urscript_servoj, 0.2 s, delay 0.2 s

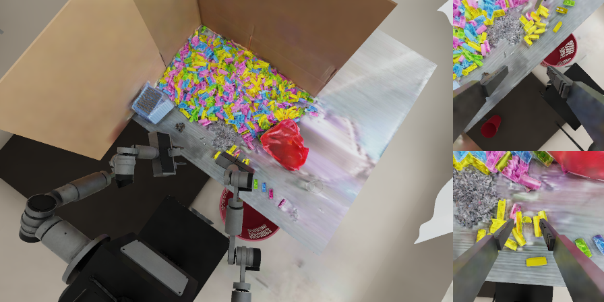R joints 158 -118 -102 -34 -8 84 27, 546 -13 59, 38 3 -93, 5 -100 -1, 40. L joints -121 -94 129 -129 -23 128 -14, 405 189 179, 29 -29 -91, -71 -71 0, 60. Camera 391 -46 1232, 13 9 -99, 57 -82 0
servoj([2.7540, -2.0548, -1.7825, -0.5874, -0.1478, 1.4709, 0.4700]) # right
rq_move(144) # right
servoj([-2.1164, -1.6433, 2.2582, -2.2445, -0.4097, 2.2402, -0.2486]) # left
rq_move(88) # left

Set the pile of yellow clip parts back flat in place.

servoj([2.7557, -2.0536, -1.7817, -0.5615, -0.1468, 1.4467, 0.4684]) # right
rq_move(148) # right
